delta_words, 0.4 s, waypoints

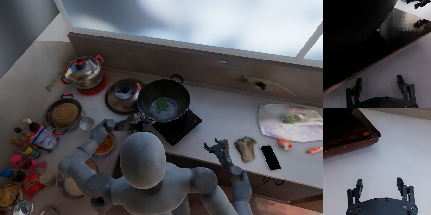R 292 1192 467, -32 37 87, 94 0 35, 70. L -132 1215 594, 91 39 15, 17 -2 -98, 70. Camera 1235, -2 85 53, 100 3 0

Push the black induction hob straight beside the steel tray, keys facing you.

R right 0 tipaway 0 L left 14 down 3 away 3 ccw 1 tipleft 2
